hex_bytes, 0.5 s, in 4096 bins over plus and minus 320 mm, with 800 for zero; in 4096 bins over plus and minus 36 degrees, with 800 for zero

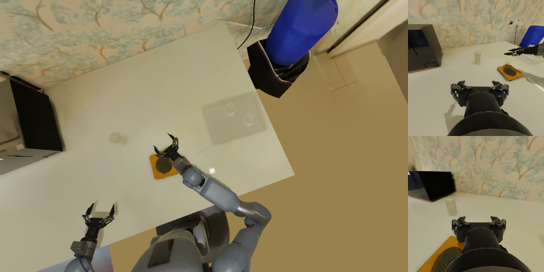R -238 1151 127, -62 41 67, 73 0 68, 96. L -510 1116 -202, 4 59 80, 100 -2 -4, 103. Camera 1273, 0 99 13, 100 0 0

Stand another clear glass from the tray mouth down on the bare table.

737A8E60C48A7FB98310E800800800800800800000
